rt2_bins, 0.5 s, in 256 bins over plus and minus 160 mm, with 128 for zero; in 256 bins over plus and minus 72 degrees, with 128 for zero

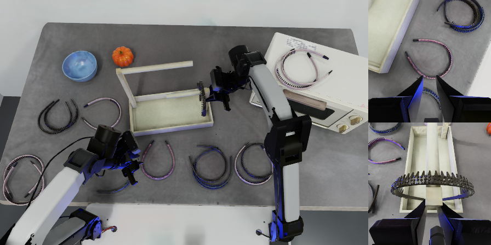R 438 -72 95, -10 64 -76, 99 14 -1, 15. L 209 156 100, 20 -43 -88, -88 -47 3, 22. Camera 4 0 929, 38 1 -93, 1 -100 -1

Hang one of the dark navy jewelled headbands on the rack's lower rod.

0 128 128 128 128 128 128 255 84 181 130 166 141 133 189
